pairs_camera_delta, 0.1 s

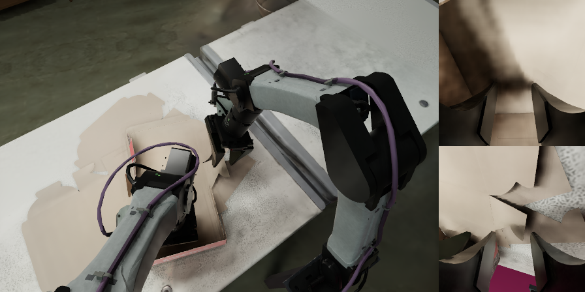R 9 35 705, -37 51 77, 89 -6 46, 44. L -77 185 653, -15 47 87, -19 -88 44, 43. Camera 685, 0 -46 -89

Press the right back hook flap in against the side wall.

R: position x=-8 y=+9 z=+11 rotation rx=-0.7 ry=+1.6 rz=-0.2 grip=-1 | L: position x=-6 y=+12 z=+0 rotation rx=-2.6 ry=-1.2 rz=+0.5
